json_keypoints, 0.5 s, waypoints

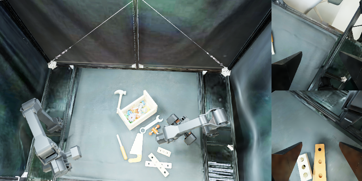R 8 -306 75, 41 -44 -80, -75 -66 -2, 85. L -217 316 192, -12 -8 -99, -41 91 -2, 84. Camera -302 -70 1373, 38 4 -92, 4 -100 -3
{"right": {"points": [-41.4, -253.4, 170.8, 47.5, -271.5, 76.3, -31.1, -341.2, 74.2]}, "left": {"points": [-202.6, 325.2, 310.9, -239.0, 363.4, 191.1, -195.8, 268.5, 193.2]}}

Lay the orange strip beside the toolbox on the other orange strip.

{"right": {"points": [-42.4, -253.6, 179.1, 47.4, -270.8, 85.0, -31.8, -341.1, 82.0]}, "left": {"points": [-202.5, 325.2, 310.9, -239.3, 363.9, 191.1, -195.5, 267.9, 193.2]}}
